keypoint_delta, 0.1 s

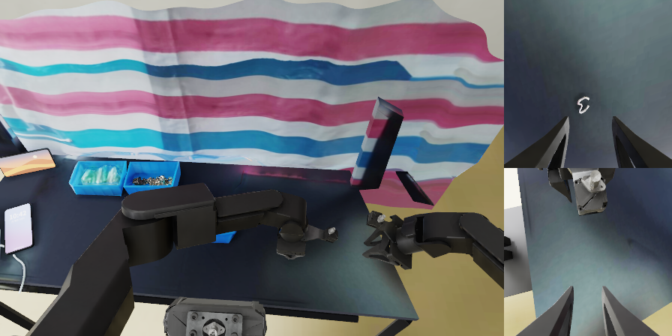R 292 758 360, -55 82 17, 30 0 96, 27. L 123 845 400, 9 100 -2, -14 -1 -99, 41. Camera 883, 2 79 62, 100 -3 0

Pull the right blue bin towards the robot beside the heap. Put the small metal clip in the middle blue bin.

R500500500498500496501500504 L501501500498500496499500505
